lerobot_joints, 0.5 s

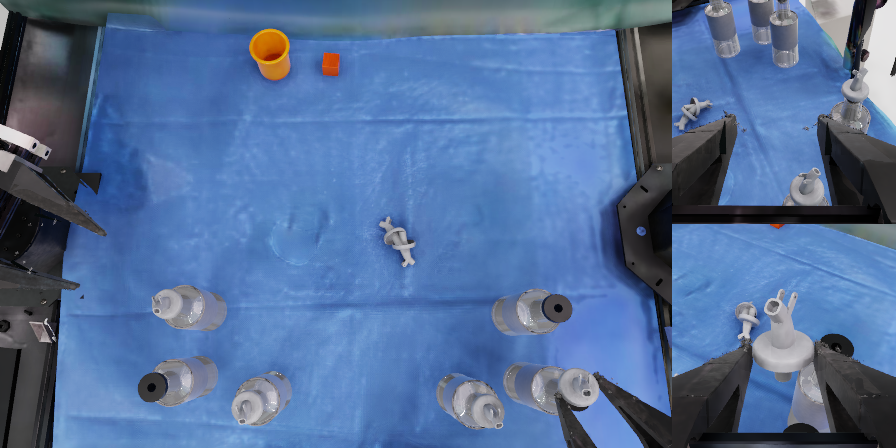R joints 61 16 11 -54 111 124, -188 -200 227, 86 42 -30, 46 -88 8, 32. L joints -9 -68 60 -23 28 27, -75 236 298, -32 -89 -33, -93 36 -6, 42. Camera -142 5 680, 24 4 -97, 1 -100 -4
{"right_j1.pos": 61.5, "right_j2.pos": 15.9, "right_j3.pos": 11.1, "right_j4.pos": -54.0, "right_j5.pos": 110.8, "right_j6.pos": 123.8, "right_grip.pos": 46, "left_j1.pos": -9.0, "left_j2.pos": -67.8, "left_j3.pos": 59.7, "left_j4.pos": -23.1, "left_j5.pos": 28.4, "left_j6.pos": 27.4, "left_grip.pos": 61}

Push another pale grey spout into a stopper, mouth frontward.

{"right_j1.pos": 68.4, "right_j2.pos": 24.3, "right_j3.pos": 16.6, "right_j4.pos": -62.2, "right_j5.pos": 114.8, "right_j6.pos": 136.1, "right_grip.pos": 0, "left_j1.pos": -9.0, "left_j2.pos": -67.8, "left_j3.pos": 59.7, "left_j4.pos": -23.1, "left_j5.pos": 28.4, "left_j6.pos": 27.4, "left_grip.pos": 62}
